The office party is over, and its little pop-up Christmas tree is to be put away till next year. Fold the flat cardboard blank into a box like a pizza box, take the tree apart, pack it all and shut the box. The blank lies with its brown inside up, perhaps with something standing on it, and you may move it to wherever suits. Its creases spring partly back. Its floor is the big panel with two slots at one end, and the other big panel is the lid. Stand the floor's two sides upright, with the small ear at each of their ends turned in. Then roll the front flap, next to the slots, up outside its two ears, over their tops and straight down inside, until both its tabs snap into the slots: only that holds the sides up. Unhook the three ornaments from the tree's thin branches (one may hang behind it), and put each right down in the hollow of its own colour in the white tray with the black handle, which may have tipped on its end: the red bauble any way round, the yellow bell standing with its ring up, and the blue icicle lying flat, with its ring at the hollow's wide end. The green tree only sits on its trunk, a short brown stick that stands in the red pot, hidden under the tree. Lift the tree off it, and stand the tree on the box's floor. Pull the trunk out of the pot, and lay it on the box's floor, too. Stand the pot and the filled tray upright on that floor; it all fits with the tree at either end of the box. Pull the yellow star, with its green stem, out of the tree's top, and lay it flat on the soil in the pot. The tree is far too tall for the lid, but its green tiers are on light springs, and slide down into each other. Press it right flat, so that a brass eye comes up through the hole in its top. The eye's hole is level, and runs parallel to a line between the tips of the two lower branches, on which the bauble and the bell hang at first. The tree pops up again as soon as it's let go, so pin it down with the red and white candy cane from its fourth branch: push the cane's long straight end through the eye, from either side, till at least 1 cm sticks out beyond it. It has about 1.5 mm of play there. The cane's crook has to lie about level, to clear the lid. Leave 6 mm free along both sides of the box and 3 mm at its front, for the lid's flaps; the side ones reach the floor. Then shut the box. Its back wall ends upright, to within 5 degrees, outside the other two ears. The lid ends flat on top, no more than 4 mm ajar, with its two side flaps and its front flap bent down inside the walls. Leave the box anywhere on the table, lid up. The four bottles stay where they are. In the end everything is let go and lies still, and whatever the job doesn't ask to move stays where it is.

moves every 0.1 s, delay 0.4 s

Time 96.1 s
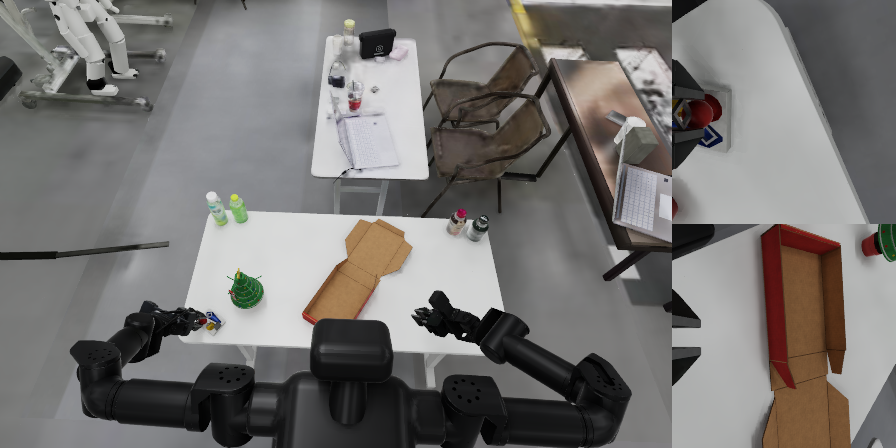C556 R567806362443571542560500580015e638717278 L382836364524591535535459584023e375722289

L501501500500501500510
L502501500500500500507
L502501500
L502501499
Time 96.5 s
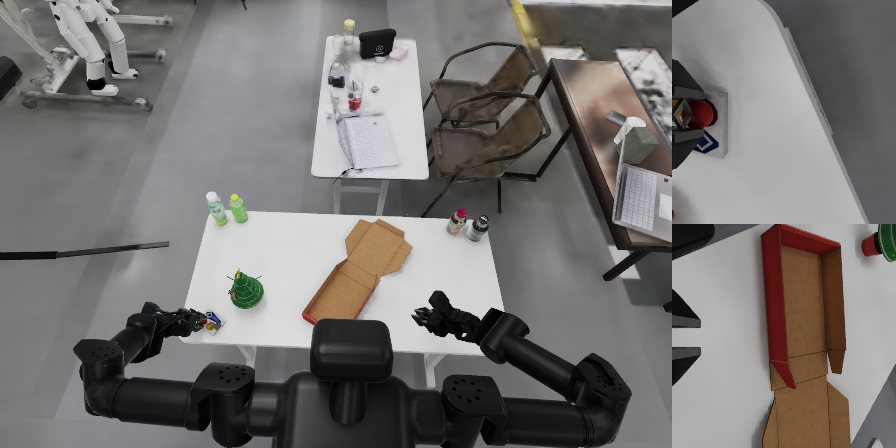C556 R567806362443571542560500580015e638717278 L382838364524591535536459584025e375723290

hold
hold
hold
hold
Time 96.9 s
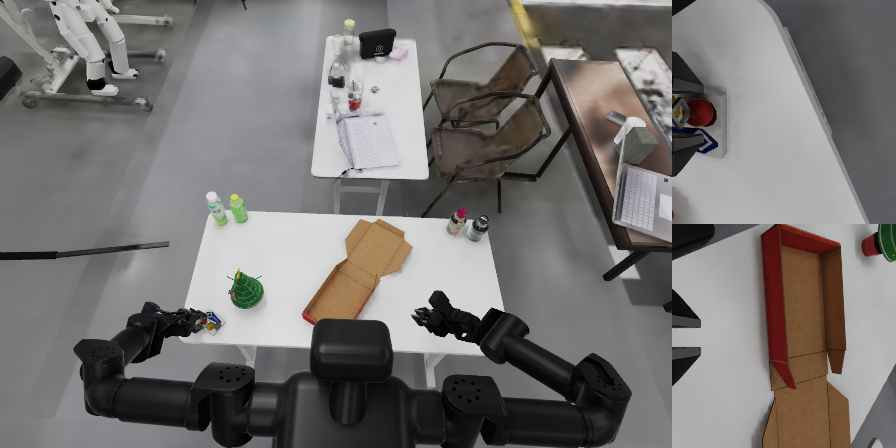C556 R567806362443571542560500580015e638717278 L382838364524591535536459584032e375722289

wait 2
L497489496
L495478492
L492471493499504503500
L495469497497508506500
L498472503496511509500
L500475506496514510500
L503477507495515510505
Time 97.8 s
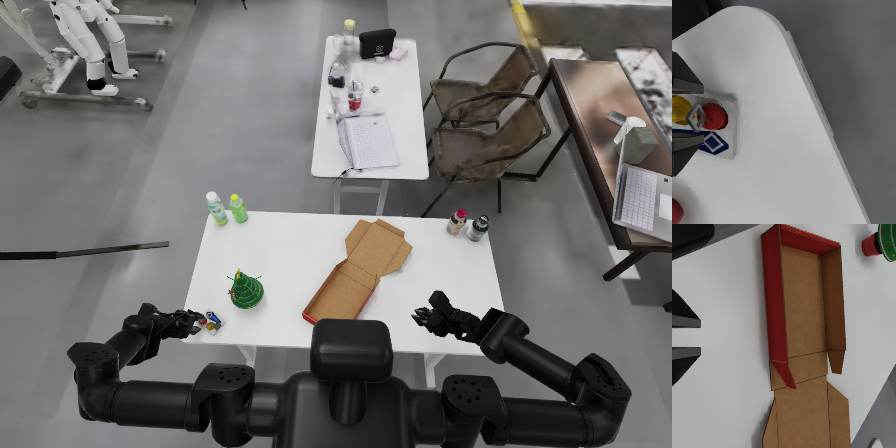C556 R567806362443571542560500580015e638717278 L381832360523592532538461584032e374719287

L502477508495514511505
L504478510495514511505
L506479510495515511500
L507479511496515510500
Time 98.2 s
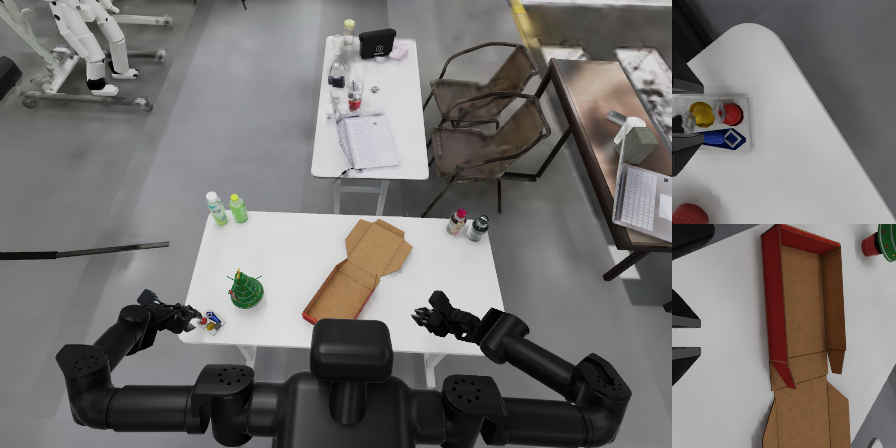C556 R567806362443571542560500580015e638717278 L381823359515597520558475577033e374715285

L506479511496514510500
L506479511499516508505
L507480512502517505500
L505480510504517504505
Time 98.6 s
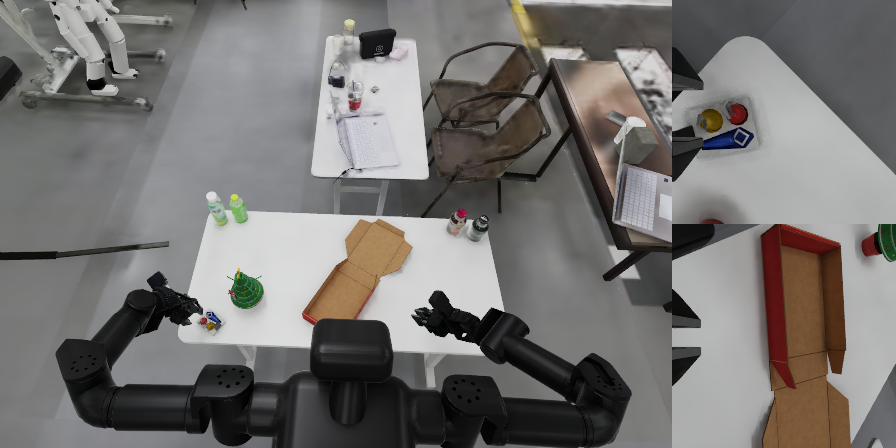C556 R567806362443571542560500580015e638717278 L383815361502599510576492564038e374715287

L506479510506518502500
L505479509506518502500
L503479509506518502500
L505479509506518502500
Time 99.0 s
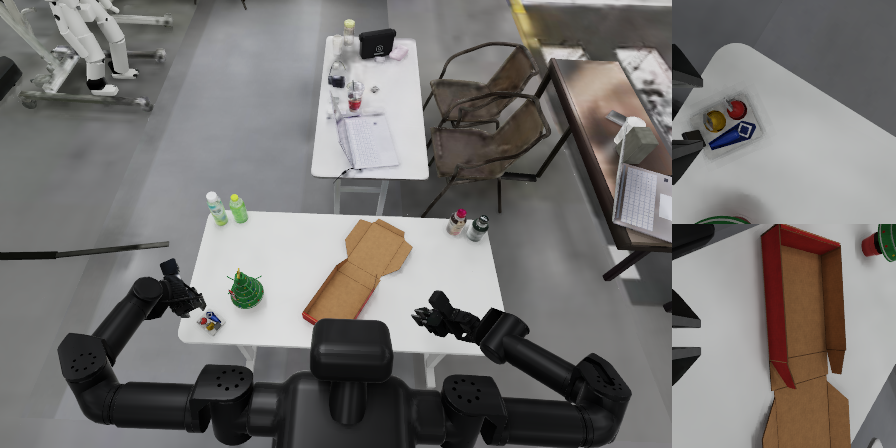C556 R567806362443571542560500580015e638717278 L385808364495599511590500544043e374715288

L503478509506518502500
L504479509507518501506
L505479509507517501506
L507480509506518500506
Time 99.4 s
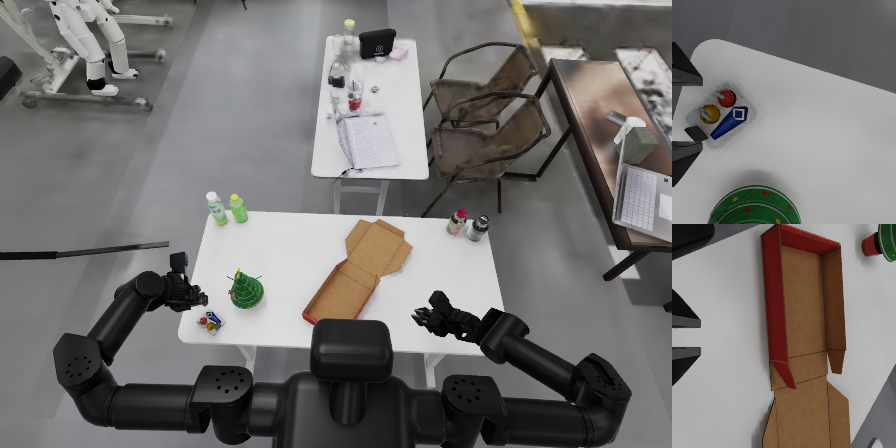C556 R567806362443571542560500580015e638717278 L387801367497598520598500518044e374713287

L508480510506518499500
L509482510506518499500
L510484509506518499500
L513486509506518499500
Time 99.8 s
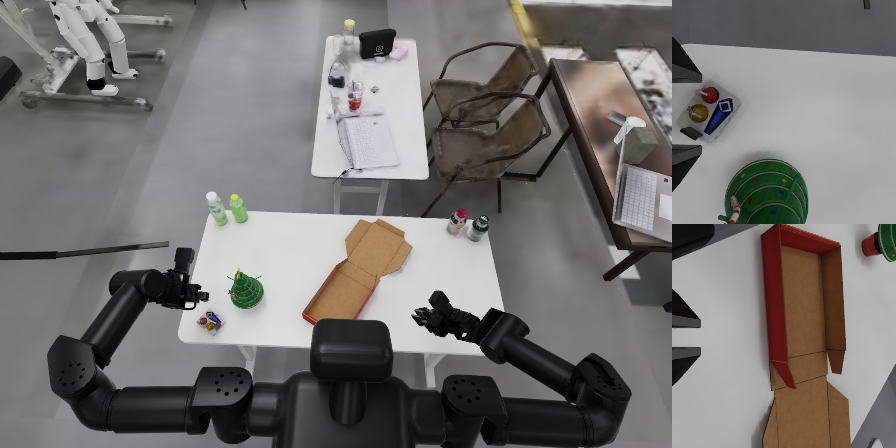C556 R567806362443571542560500580015e638717278 L390794370503596528600499491050e374711285

L514488510507517499500
L515491510506518499506
L515494508505518499506
L517497508504518497506
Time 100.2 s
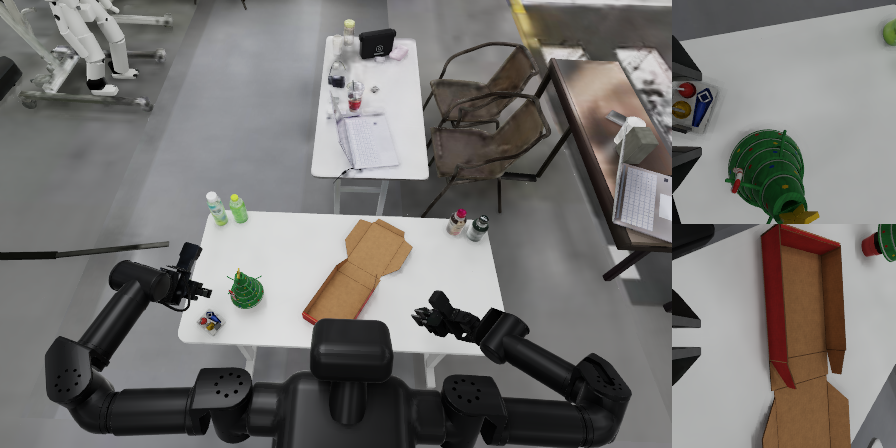C556 R567806362443571542560500580015e638717278 L395788374514593533593499464051e374710284

L517499507504518496500
L516501507504517496500
L516502507503517496500
L515502507503516497500
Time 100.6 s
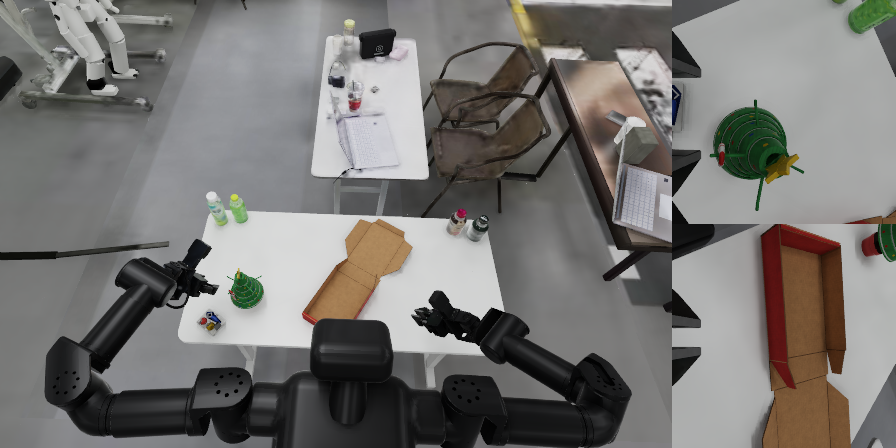C556 R567806362443571542560500580015e638717278 L402785378526590535580500441057e374710283

L513502506503514497500
L510502505502511497500
L504502503501505499500
L504501503501504499506
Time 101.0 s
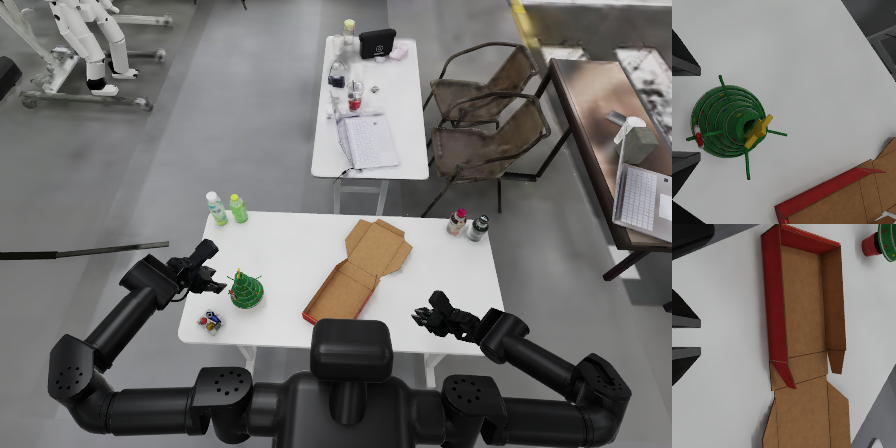C556 R567806362443571542560500580015e638717278 L409785381540586532563499422059e374711285

L505500503501506499506
L506501503501507499500
L506501504502507499500
L506501504502507499500
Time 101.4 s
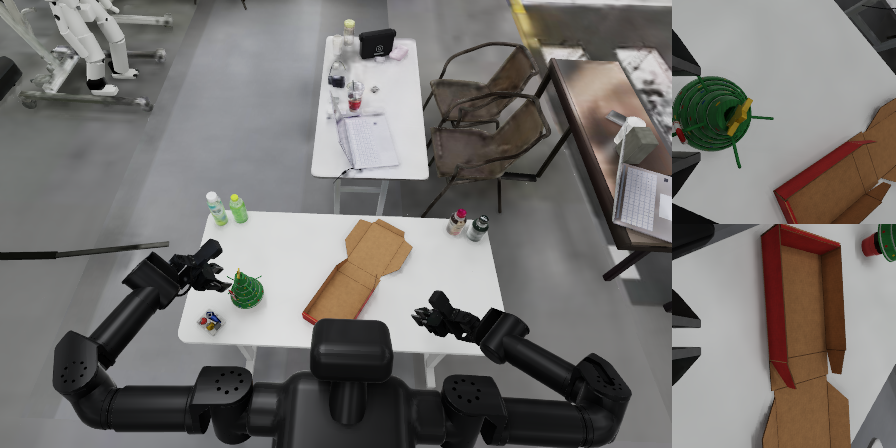C556 R567806362443571542560500580015e638717278 L413785382546584529553499415060e374712287

L503501502501504499500
hold
hold
hold
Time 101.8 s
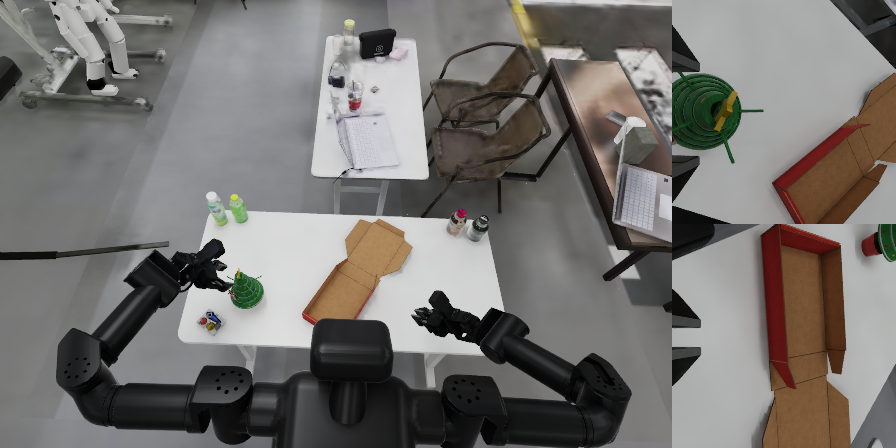C556 R567806362443571542560500580015e638717278 L415785383551582525544501410064e374713288

hold
L503510503
L507518506
L508519504
L507515504
L505512504
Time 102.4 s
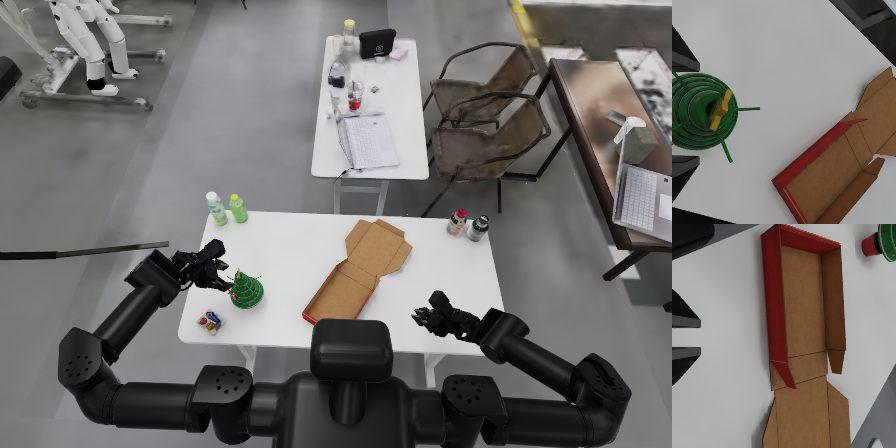C556 R567806362443571542560500580015e638717278 L416787384551582525543501410064e375714290

L506510503
L504508503
L503506502
L502505502
